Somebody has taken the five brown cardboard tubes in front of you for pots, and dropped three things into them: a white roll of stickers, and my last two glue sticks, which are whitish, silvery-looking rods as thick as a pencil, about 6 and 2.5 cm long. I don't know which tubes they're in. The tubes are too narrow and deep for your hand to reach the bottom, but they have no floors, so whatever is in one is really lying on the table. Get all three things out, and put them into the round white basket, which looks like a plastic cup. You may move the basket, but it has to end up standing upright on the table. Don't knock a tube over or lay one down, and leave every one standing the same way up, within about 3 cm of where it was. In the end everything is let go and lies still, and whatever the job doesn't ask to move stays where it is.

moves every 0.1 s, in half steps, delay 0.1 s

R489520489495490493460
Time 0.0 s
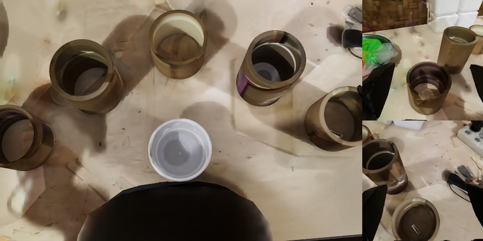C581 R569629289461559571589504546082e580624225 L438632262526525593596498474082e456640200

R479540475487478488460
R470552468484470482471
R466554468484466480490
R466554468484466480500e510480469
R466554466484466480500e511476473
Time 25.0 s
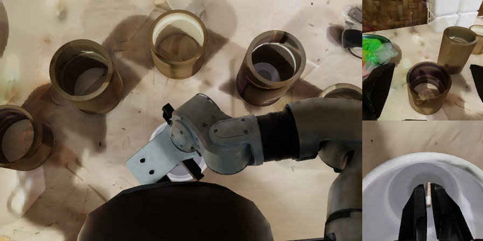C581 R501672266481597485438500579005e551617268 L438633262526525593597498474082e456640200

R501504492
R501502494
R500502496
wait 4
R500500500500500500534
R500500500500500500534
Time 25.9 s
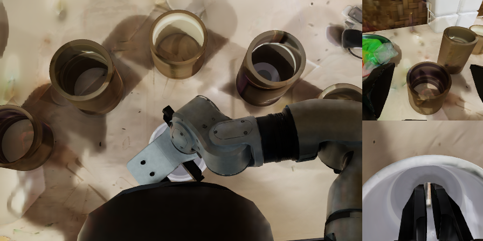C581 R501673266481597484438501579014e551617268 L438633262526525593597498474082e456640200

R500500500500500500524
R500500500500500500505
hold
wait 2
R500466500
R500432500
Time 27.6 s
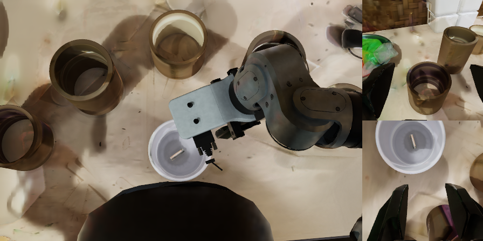C581 R518646278470595492470499596038e568604264 L438633262526525593597498474082e456640200

R547460548499536512500
R551462548499538510500
R534474532499524508500
R532480532499522506500
R533484530499524506500
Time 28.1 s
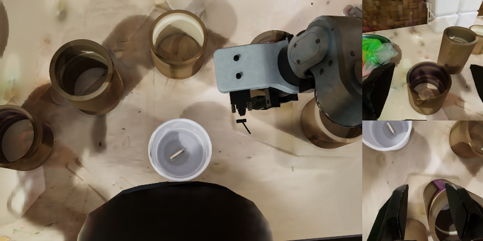C581 R526640286464593498491499600038e575599259 L438633262526525593597498474082e456640200

R538484535499528506500
R525488523499518506500
R522490521499514506500e509482491
R522490521500514504500e509482491
R522494519500516504500
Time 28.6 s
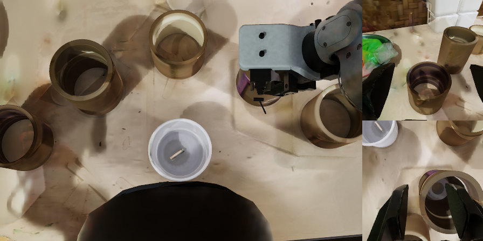C581 R533639291461592502505500600038e577598257 L438633262526525593597498474082e456640200

R516494516500512504500
R516492516500512504500
R516492518502512504500
R516492516502512502500
R516492514502512502500
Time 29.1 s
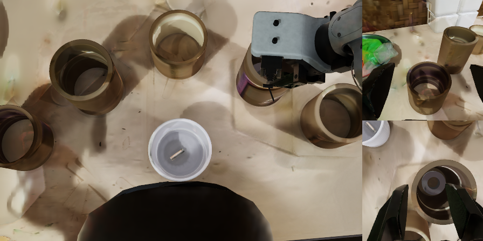C581 R535639293460592504512501599038e578597256 L438633262526525593597498474082e456640200

R514492514502510502500
R511492511500508502500
R507494507
R505494507
R503494504
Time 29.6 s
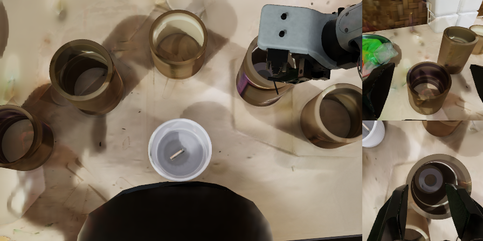C581 R536638295460591506515501599038e578597256 L438633262526525593597498474082e456640200

R503494504
R503494504
R502494502
R502496502
hold
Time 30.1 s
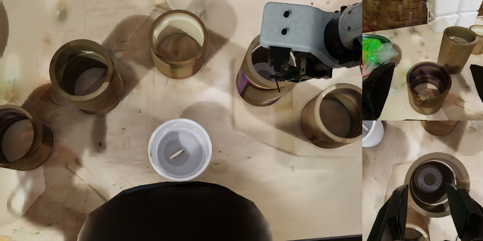C581 R537638295459591506516501599038e578597256 L438633262526525593597498474082e456640200

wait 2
R488508484
R478518469
R478532467
R483538474
R488536484
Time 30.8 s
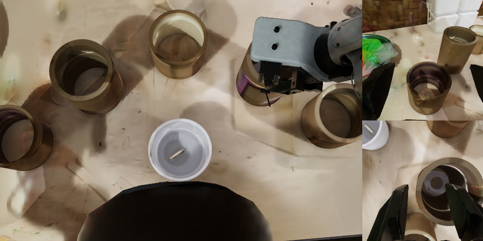C581 R534642291459591506516500599038e579599255 L438633262526525593597498474082e456640200

R493530491
R497526494
R500524496
R498522496
R500522498
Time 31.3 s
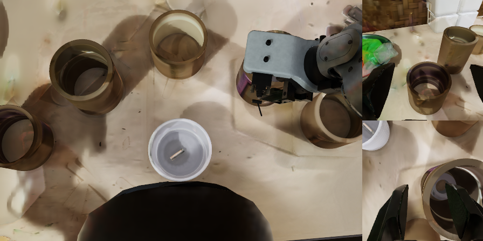C581 R533646290459591506516501599038e579602254 L438633262526525593597498474082e456640200

R502522498
R502522498
R500518498
R500514498
R502510498
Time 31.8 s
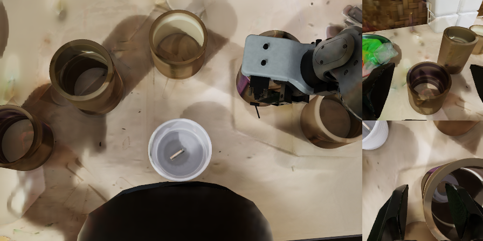C581 R533649290459591506517501599038e579603254 L438633262526525593597498474082e456640200

R502508498
R502508496
R500506498
hold
hold
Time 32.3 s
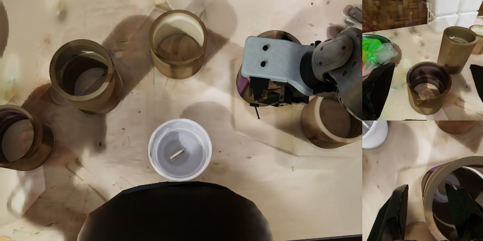C581 R533650290459591506516501599038e579603254 L438633262526525593597498474082e456640200

hold
hold
R500498500502498500462
R500500500500500500462
R500500500500500500477
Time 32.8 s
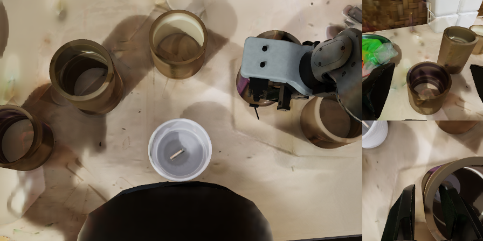C581 R533650290459591507516500599011e579603254 L438633262526525593597498474082e456640200

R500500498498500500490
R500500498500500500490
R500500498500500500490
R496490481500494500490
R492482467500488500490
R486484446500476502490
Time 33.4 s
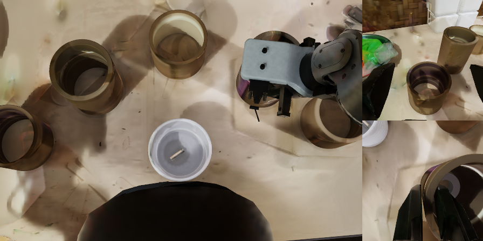C581 R533649287460591505513500599011e580603253 L438633262526525593597498474082e456640200

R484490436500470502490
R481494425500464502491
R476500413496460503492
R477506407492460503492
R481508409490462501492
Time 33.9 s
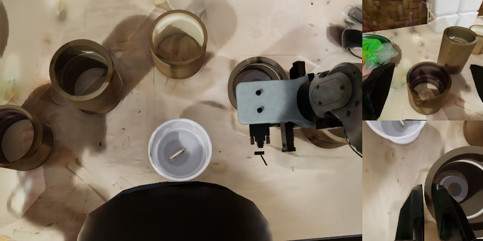C581 R529647274458591499488496599009e582599249 L438633262526525593597498474082e456640200

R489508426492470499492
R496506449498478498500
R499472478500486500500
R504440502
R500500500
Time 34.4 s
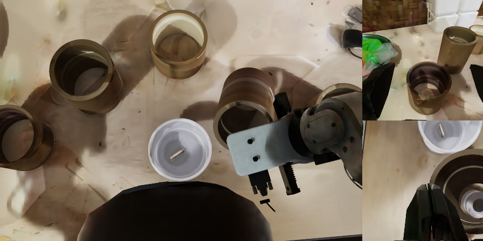C581 R528643264460591490472499596000e584598247 L438633262526525593597498474082e456640200

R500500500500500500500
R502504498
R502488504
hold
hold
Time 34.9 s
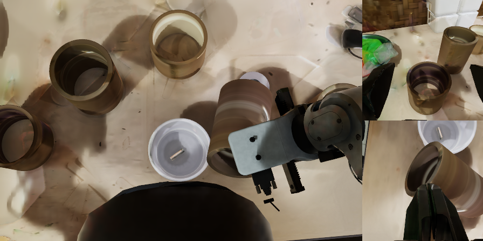C581 R528643265461591490472499596000e584596247 L438633262526525593597498474082e456640200

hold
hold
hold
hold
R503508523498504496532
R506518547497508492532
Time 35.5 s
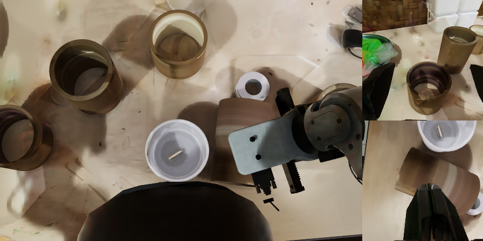C581 R528643265460591489472499596009e583597248 L438633262526525593597498474082e456640200

R510522570497512488522
R515524572496512485505
R517518575496512485500
R517512575496512485500
R515514574497512488500
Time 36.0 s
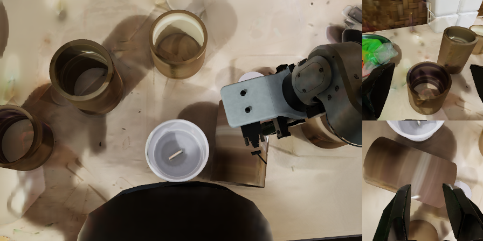C581 R529646280467594488479505598032e577600256 L438633262526525593597498474082e456640200

R515520572497512488500
R514534566499512488500
R513542562499510488500
R512548550501508490500
R511544540501504492500e478506517
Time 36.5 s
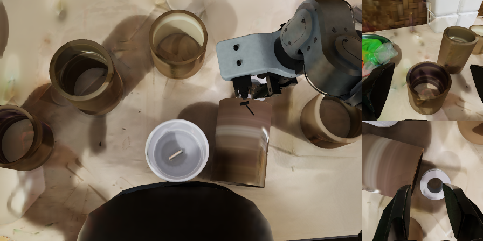C581 R531654292474596487488510599032e571603263 L438633262526525593597498474082e456640200

R508536531503502494500e482500514
R504522519
R499518512
R498514514502502500500
R498514514
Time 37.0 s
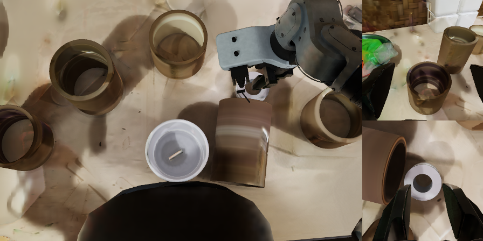C581 R532661296476596488489510599032e567605265 L438633262526525593597498474082e456640200

R501514512
R501512510
R501512512502500498500
R501512512
R501512510
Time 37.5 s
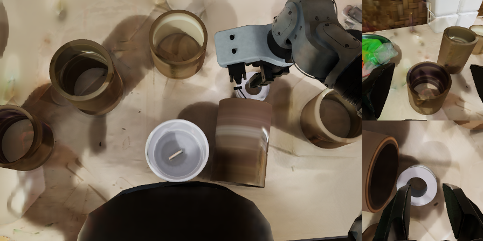C581 R532664298476596488491511599032e565606266 L438633262526525593597498474082e456640200

R503506508
R501502506e495492505
R500500504
R498496502
R498496504
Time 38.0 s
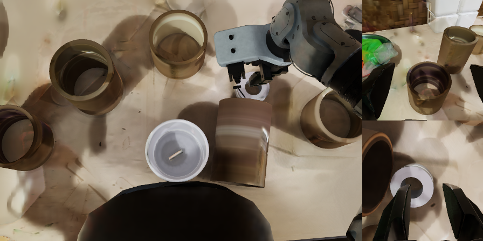C581 R532666298477597488491510599032e565606266 L438633262526525593597498474082e456640200

R497494506
R497494506
R498496502
hold
hold
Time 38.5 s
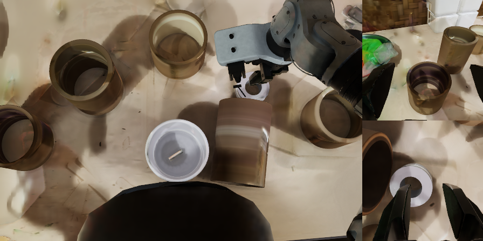C581 R532665299477597489490509599032e565606266 L438633262526525593597498474082e456640200

hold
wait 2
R500512500500500498500
R502520500
R504526500
R504526498
